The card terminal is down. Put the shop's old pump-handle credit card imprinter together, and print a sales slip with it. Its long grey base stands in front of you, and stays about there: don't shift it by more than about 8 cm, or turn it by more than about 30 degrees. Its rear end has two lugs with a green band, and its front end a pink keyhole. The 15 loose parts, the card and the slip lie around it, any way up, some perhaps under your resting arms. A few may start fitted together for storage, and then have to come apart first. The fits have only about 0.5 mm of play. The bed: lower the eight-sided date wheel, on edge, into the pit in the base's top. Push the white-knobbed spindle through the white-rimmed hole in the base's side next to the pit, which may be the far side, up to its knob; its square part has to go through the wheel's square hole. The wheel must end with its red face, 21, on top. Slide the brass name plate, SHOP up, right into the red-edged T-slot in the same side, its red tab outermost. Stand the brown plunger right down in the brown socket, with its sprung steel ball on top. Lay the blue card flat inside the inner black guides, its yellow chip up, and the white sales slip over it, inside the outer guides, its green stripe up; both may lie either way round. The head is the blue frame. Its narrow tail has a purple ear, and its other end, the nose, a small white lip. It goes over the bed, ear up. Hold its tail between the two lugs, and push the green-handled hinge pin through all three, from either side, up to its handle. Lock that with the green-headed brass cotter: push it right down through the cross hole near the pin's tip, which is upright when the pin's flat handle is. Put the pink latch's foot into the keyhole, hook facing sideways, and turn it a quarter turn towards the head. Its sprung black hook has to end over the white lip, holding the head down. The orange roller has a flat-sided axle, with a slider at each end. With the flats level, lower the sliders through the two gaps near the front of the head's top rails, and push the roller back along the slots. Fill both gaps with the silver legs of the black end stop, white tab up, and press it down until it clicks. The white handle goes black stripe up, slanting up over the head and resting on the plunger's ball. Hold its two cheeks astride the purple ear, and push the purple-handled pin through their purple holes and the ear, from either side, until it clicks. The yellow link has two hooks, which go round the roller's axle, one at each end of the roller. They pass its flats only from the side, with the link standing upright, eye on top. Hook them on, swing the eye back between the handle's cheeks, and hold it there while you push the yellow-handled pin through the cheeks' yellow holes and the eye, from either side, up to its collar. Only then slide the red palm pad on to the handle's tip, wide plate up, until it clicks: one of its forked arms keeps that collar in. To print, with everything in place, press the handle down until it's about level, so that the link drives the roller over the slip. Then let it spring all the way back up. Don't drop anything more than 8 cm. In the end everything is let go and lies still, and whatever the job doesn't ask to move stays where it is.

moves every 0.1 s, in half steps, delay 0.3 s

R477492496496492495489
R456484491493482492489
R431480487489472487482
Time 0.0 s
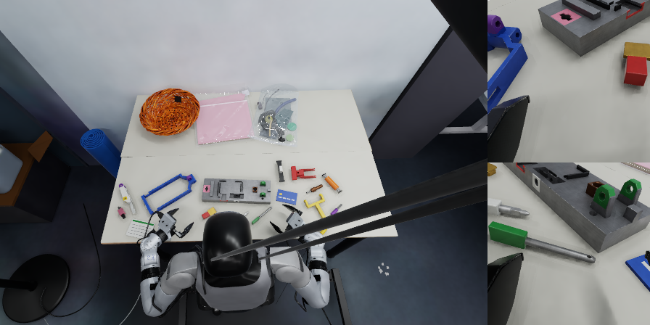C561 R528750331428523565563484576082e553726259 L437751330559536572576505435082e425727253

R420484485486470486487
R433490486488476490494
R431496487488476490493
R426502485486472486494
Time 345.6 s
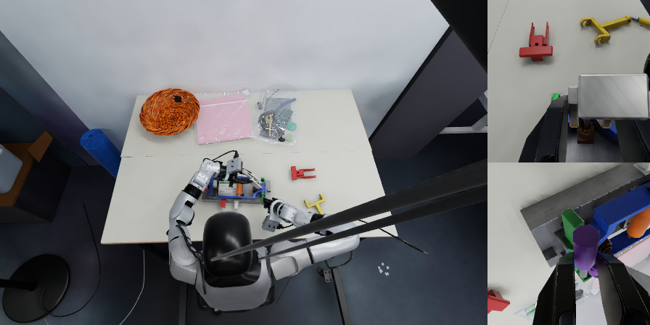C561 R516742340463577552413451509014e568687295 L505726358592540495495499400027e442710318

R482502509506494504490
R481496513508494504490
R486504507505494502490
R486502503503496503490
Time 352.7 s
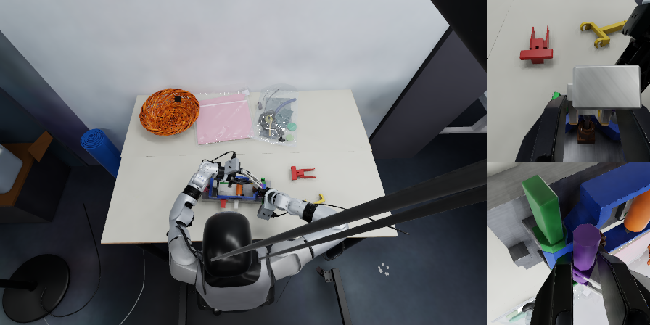C561 R512744352462575554413451507022e565694303 L503727358593536495496499400038e442711318

L502496499
hold
hold
hold
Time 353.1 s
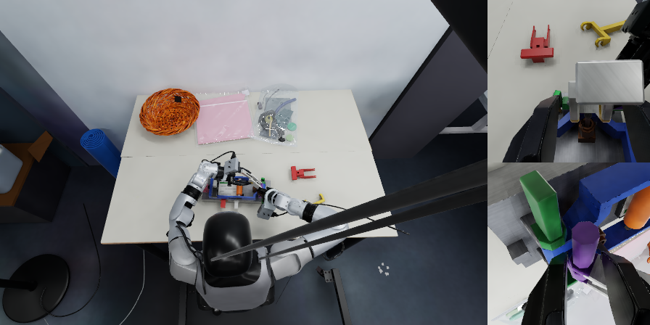C561 R512744352461574555414450507022e565694302 L503727358593535495495499400039e442711318

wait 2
R507478489 L481482501
R514456480 L460466502
R526450471499496496500 L444462499505500507500
R532460467496490495500 L440466499509502514500
R551486471496486489507 L441482496514504520500
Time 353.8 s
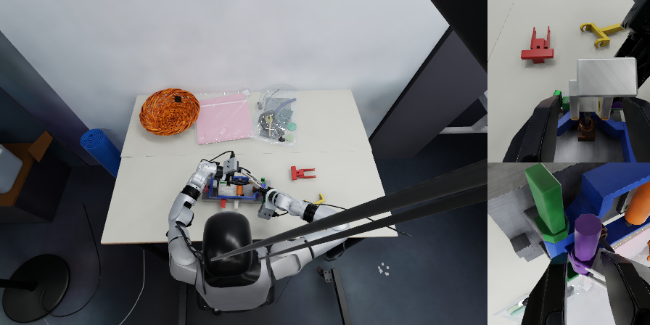C561 R516739351463574556413452507022e566690299 L498724358593536496496499400039e439710317

R561508473495482487507 L445492497515504524500
R569520479494480483500 L447502496517504528500
R579526482495482481505 L447504496517504528500
R582528478494482479505 L446504499517502528500
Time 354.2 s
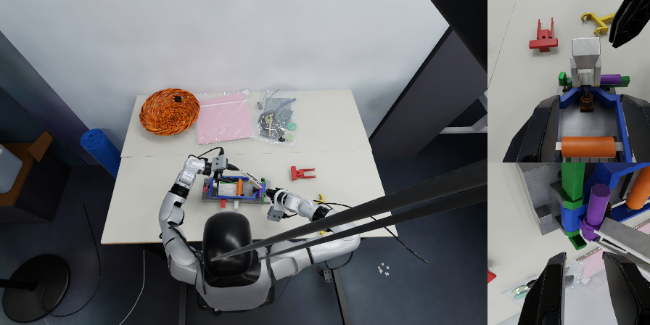C561 R523735346463576553410456501028e568683292 L489721358590544497495505400039e433706316

R586528479496482478500 L446504499517502528500
R558520485496488484500 L466504500512502521500
R561520486496490484500 L464504501512502521500
R568522483496488482500 L456504501513502523500
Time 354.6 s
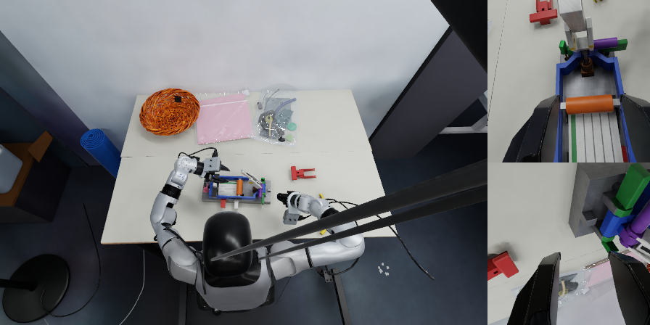C561 R536739343466581548406467490032e568679288 L480721357582558500491513401039e428703314

R589526482496486478500 L445504501517502528500
R563518487496490484500 L462502501511502519500
R565518487496490482500 L461502499511502519500
R574520481497488480500 L453502500513500523500
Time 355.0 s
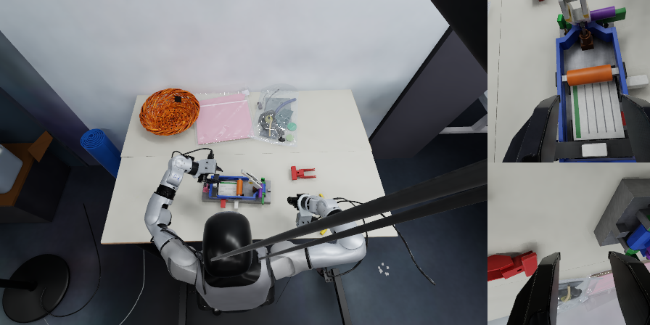C561 R546741341470584544405475482032e568678286 L473721357574567504488519403039e425700312

R592524479495486476500 L443502502517500528500
R567516486498492484500 L462502501511500519500
R568516488498492484500 L458504501512502521500e484476485
R573520484498488482500 L445502501516502526500e480472480
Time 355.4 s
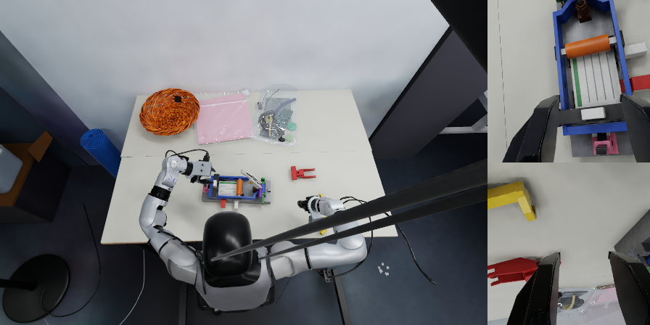C561 R557744338474588541405484473032e568677285 L465721357566575508484524404039e422698310

R579520484499488479500 L444504499513502525500
R571518484498490482500 L440506499517502528500
R568516483498490484500 L424504502522502537500
R551512488498496488500 L413502500524502542500
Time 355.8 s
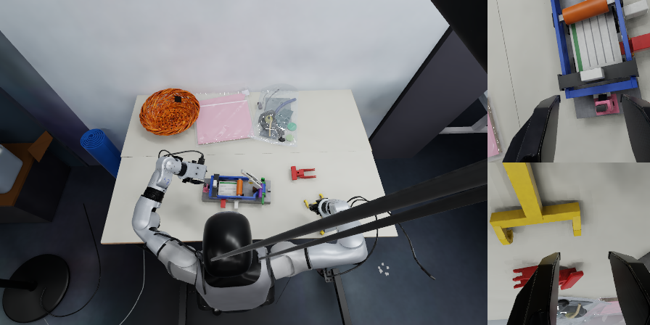C561 R567747337479590539406493466032e568678285 L457722357556582513478530407039e418694307

R531506491497500492500 L413506500523502540500
R517504494 L411506501523502540500
R515504494 L411504501523502540500
R513504495 L412504498524502542500
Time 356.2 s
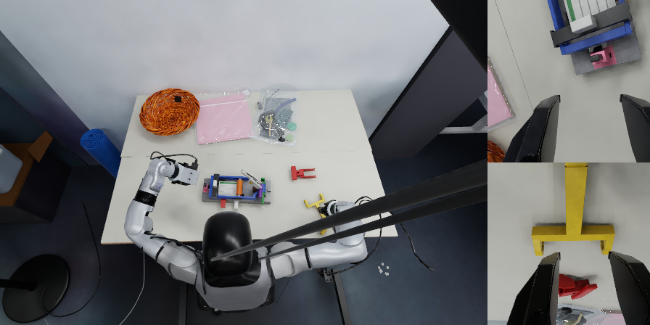C561 R574748335482591538408498461032e568679285 L442722357535590526468537413039e414691301

R512504493 L410504499524502542500
R511502494 L412504498522502541500
R507502495 L421502499520502537500
R506500498 L438502499515502529500
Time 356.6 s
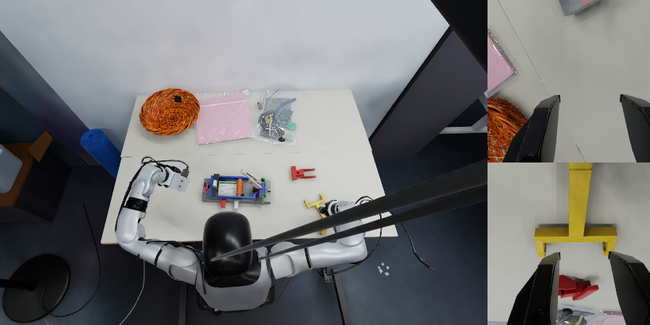C561 R575748335483591537408498461032e568679286 L429722356516591538458541419039e412689296

L449502500513502523500
L451502499512500521500
L452502498510498520500
L461502497508498516500
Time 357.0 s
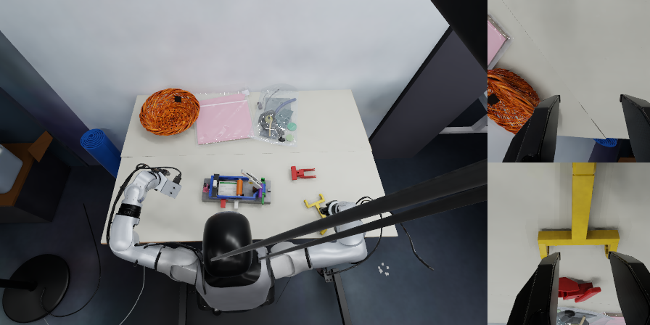C561 R576749335484591537407499462032e568679286 L420722357502588547448541425039e410687291

L467502497505496513500
L467504497504496511500
L470502498504496511500
L467502497504496511500
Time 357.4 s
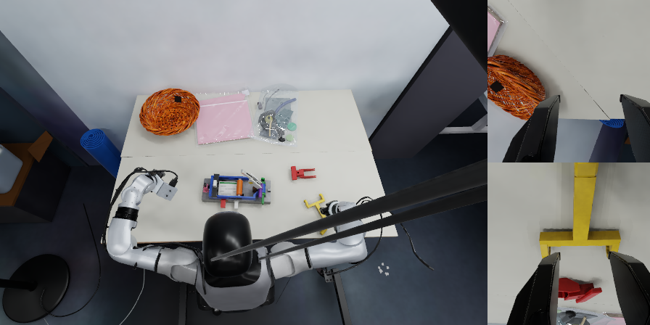C561 R576749335484592537407499462032e568679286 L414722356495585552444540428039e409686288

L467502497504496511500
L471502496503496509500
L477502496503496508500
L482502496500496504500
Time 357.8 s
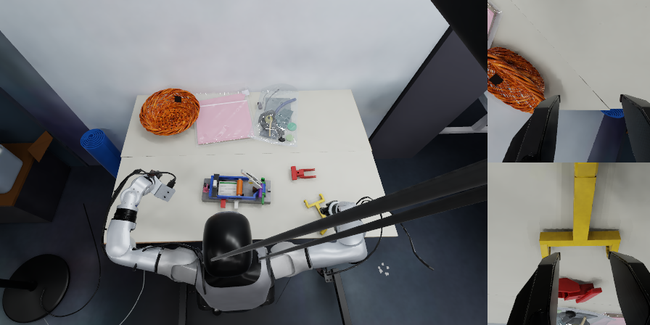C561 R576749335484592537407499462032e568679286 L411722357491583555441540430039e409686287

L484502497
L484502497
L484500497
L487502499
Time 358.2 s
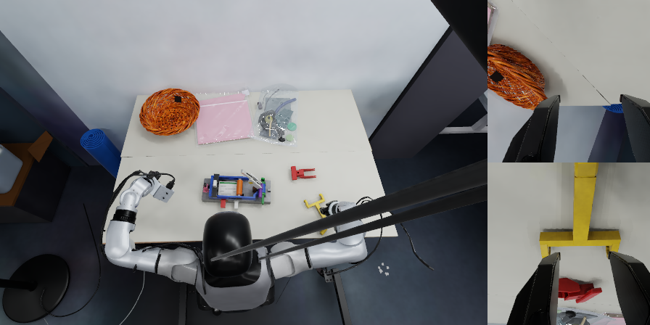C561 R576749335484592537407499462032e568679286 L411722356490583555440539430039e409685286

L491502499
L496500500
hold
hold
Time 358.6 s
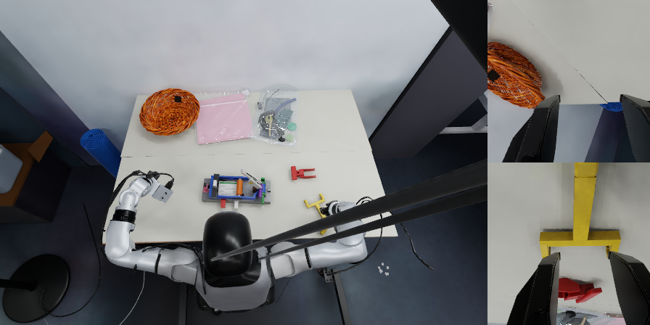C561 R576749335484592537407499462032e568679285 L409722356488583555441539429039e409685286

R502500489495500498500
R508500480492500495500
R506500476490500495500
R502502482490498497500
R500502483490498497500
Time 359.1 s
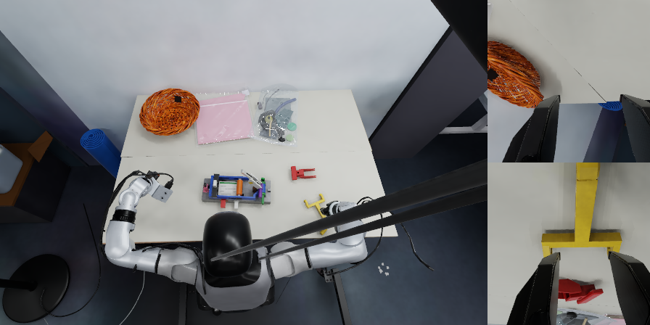C561 R577748333486593535407500463032e568678285 L409722356488583555441538429039e409685286

R499500485493498498500
R499498485493498498500
R501498485493500498500
R498500490
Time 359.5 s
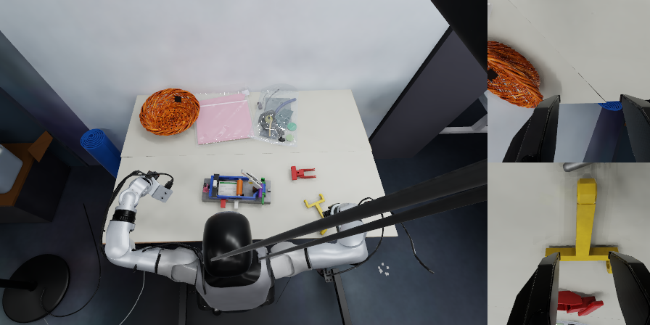C561 R578749330488595530407500463032e568677284 L409722356488583555441538429039e409685286

R497500497
R496500501
R496500501
R496500501
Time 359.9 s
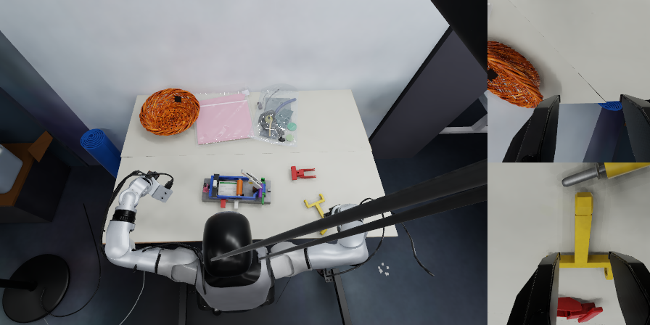C561 R579748328489596527407500463032e568677284 L409722356488583555441538429039e409685286

R496500501
R496500501
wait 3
R498520505
R496536508497498499500
R499536509
R504530505
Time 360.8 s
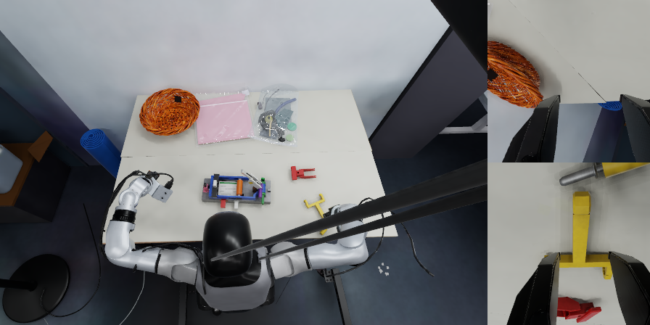C561 R578749328488596526407499462032e568678285 L409722356488583555441538429039e409685286

R504526505
R504524505
R503516503
R505514502
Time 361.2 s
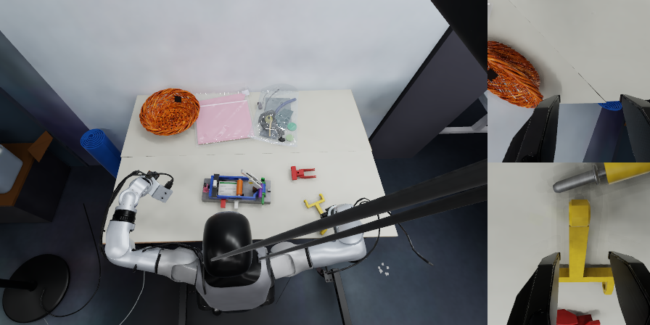C561 R577755329488596525408499461032e569681287 L409722356488583555441538429039e409685286

R503514501
R501516502
R501516504
R503514501
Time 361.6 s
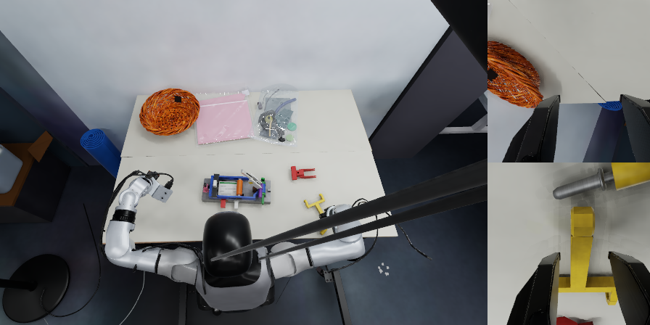C561 R577758330488596525408499462032e569683288 L409722356488583555441538429039e409685286

R504508500
R504504499
R502504499500500500468
R502502499500500500468
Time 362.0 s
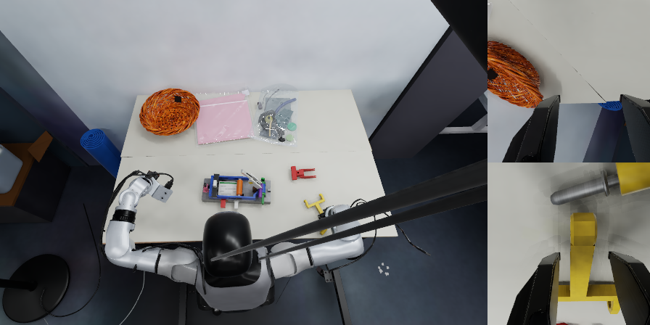C561 R577760330488596526408499462032e569685289 L409722356488583555441538429039e409685286

R502502499500500500483
R502502499500500500488
R500502500500500500488
R500502500500500500488
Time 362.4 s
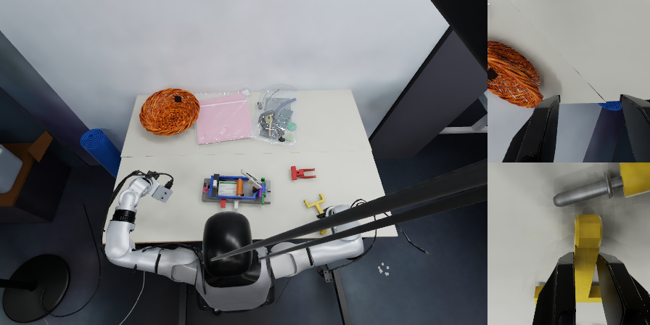C561 R577760331488596526408499462014e569685289 L409722356488583555441538429039e409685286

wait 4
R495478498498500501490 L514500493504506494500
R490452497497502503490 L531502484508512486500
R462442495496502518490 L553502476511518477500
R439446497496504529490 L569502474512522470500
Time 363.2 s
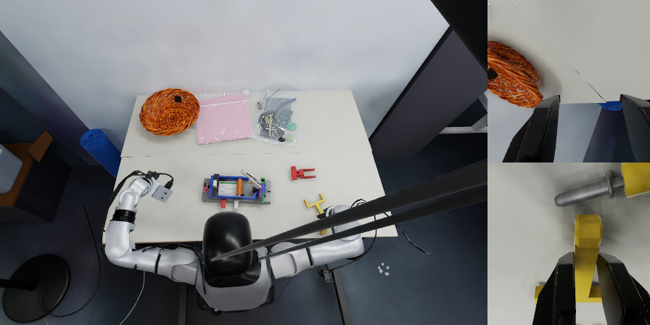C561 R577758330489596525407499462014e569683288 L409722355489582556441540430039e409684284

R443466496497504527490 L554502480508518476500
R437466498496504529490 L556506479506518475495
R430462496495506534490 L561506475507520474495
R435462498497506531490 L550508473504516477500
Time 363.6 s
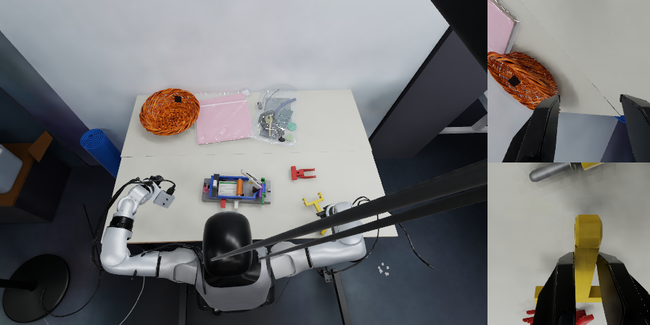C561 R570751329478595522408487464014e568679286 L418721352507578562440553440039e409680279

R431462498497506533490 L554510472506518475500
R424460496497504537490 L559510470507520472500
R433464497497504533490 L550510473504516477500
R431464498495504534490 L554510472506518475500
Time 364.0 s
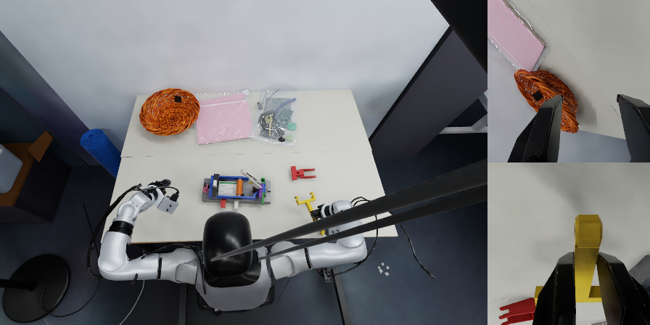C561 R560746328463591520410470468014e568678285 L427721348524572565442564450035e410678275

R424462496494506536490 L557508468507520472500
R435466496497504531490 L546510470504516477500
R430464496497504533490 L548510469504516477495
R424460496497506537490 L554510467505518473495
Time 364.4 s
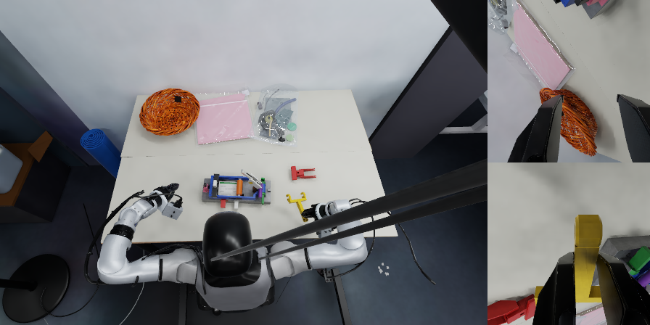C561 R550741327449584519415454472014e568677284 L435720345539564566447574459035e411676273

R434464499497506533490 L545512471502516478500
R431466498495506534490 L546512468504516477500
R424464496495506538490 L553510465506518475500
R433468497497504533490 L545510471504514477500
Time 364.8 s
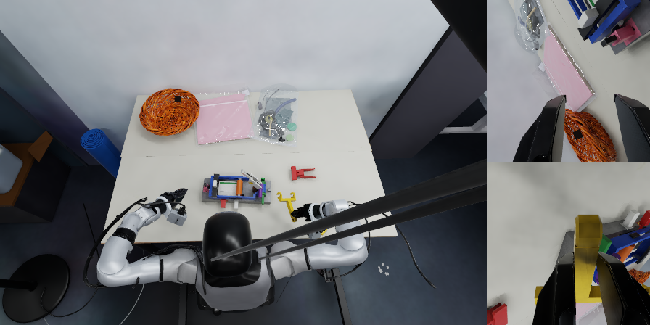C561 R539737326435574518424439477014e568676284 L444720340555554564454583469031e412675272

R430468496495504534490 L546510470504516477500
R423466494495506538490 L553510465505518473500
R434470495495504534490 L544510469502516478500
R432470495495506534490 L546508468504516477500
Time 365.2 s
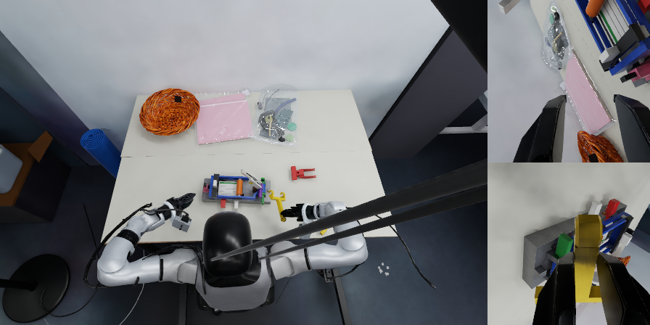C561 R528732325423561518437425482014e568676284 L453720336569540560464591480031e411676273

R425468494493506539490 L553508465506518475500
R435470492494504534490 L546508468502516478500
R434470495494506534490 L546508468504516477500
R425470494493506539490 L553506465505518473500
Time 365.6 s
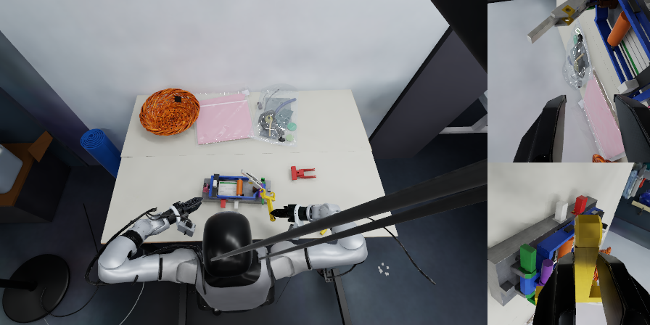C561 R517729324413545519452413486014e568678285 L462720331580527554476596489031e410679275

R438474493495506532490 L544508469502516478500
R438474493495506532490 L540506470503514480500
R436474494494508534490 L542506470503514480500
R440474492493506533490 L540506470501514480500
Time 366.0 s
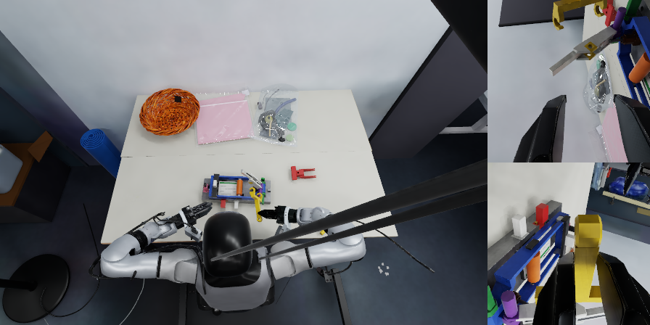C561 R507726323407531520466406490014e569681288 L469720328587514547487599495031e409684279

R449476495495506527490 L532504484500508489500
R456480495496504523490 L530504493498504494500
R459482492496504523490 L528506496496502495500
R466482494496504518490e500536506 L525504497497504497500
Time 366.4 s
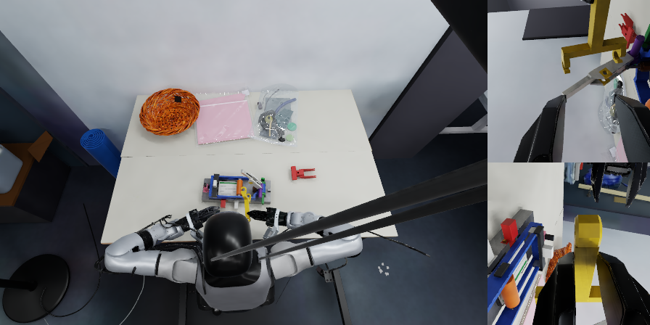C561 R498723322404517523481402494014e569686291 L475720325591503541496600500031e408689282

R472484493495502517490e501532502 L519504495
R476478498501500515490 L512502493
R476476498503500514490 L506502493
R479482495500500513490 L505500492494502496500
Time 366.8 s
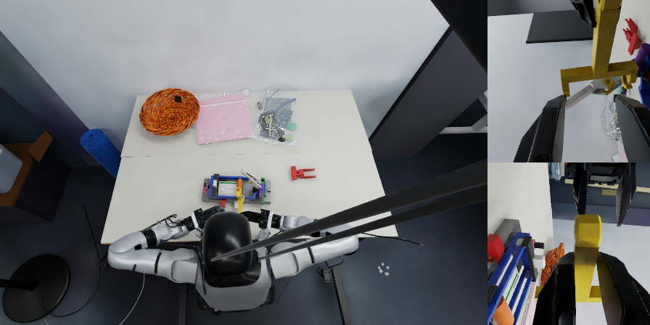C561 R492724321404509525491400499014e569692293 L479720326591502540497600501031e408692284

R478484491499498513490 L505500492494502496500
R479486491499498513490 L505500492494502496500
R485488493499498509490 L505502492
R492488495500500506490 L502502495
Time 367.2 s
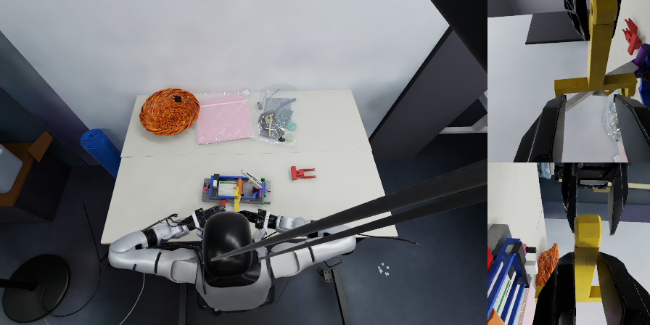C561 R489722322404502526497400498014e568696294 L480720326591502541497600500031e408693285

R495488493 L501502497
R495486491
R492486490500496506490
R492486490500496506490
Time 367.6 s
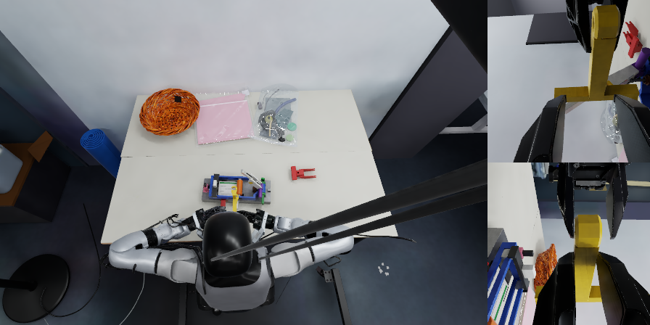C561 R488722322404501528498400498014e568698295 L480720325592502540498600499031e408693285

R495490493
R496492495
R497494499
hold
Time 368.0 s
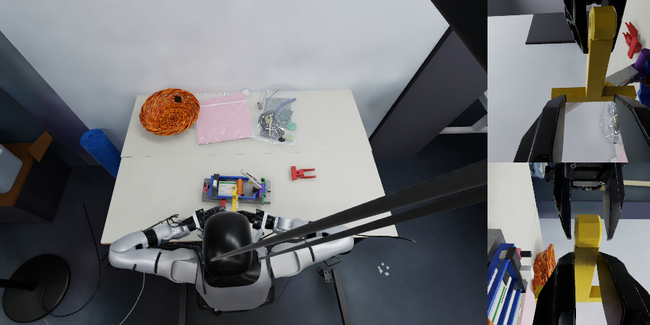C561 R487721321404500527500400498014e568698295 L480720325592502540498600499031e408693285

hold
hold
hold
L513502506502498499500
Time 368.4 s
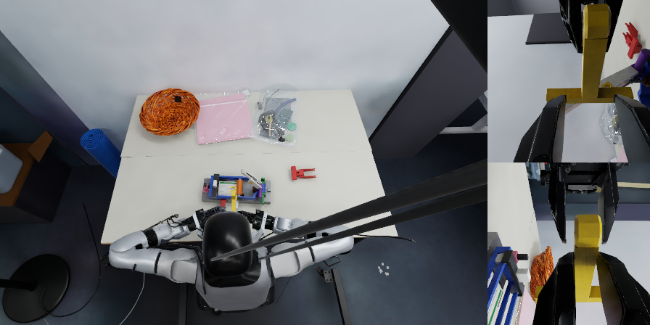C561 R487721321403499526501400498014e568698295 L480720325592502540498600499031e408694285

L526504512
L526506514504498500500
L522502513
L517500513
L517498511
L509498507
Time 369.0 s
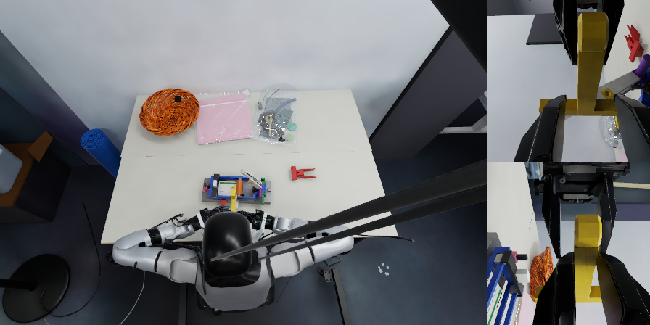C561 R487720321403499526501400498014e568698295 L485722326592501540500600498031e409697288

L509496507
L512494508
L514494510
L514494510
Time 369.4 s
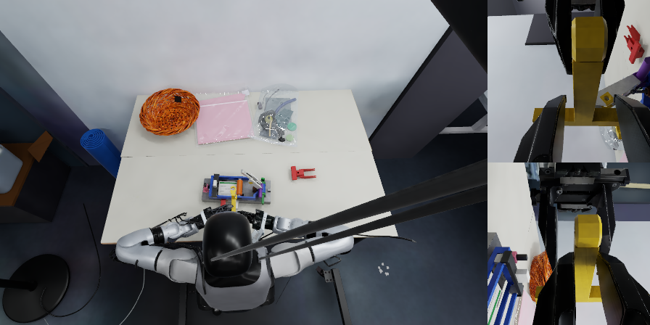C561 R487720321403499526501400498014e568698295 L487722327592501540499600498031e410700290

L507494508
L503494508
L500494506504498500469
L500494506504498500469
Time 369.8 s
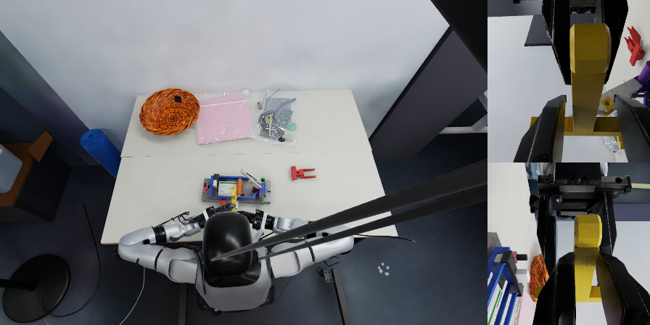C561 R487721321403499526501400498014e568698295 L489722328592501540499600498031e410701291

L500496504503498501483
L500496504503500501487
L500498504503500501487
L499498503503500501487
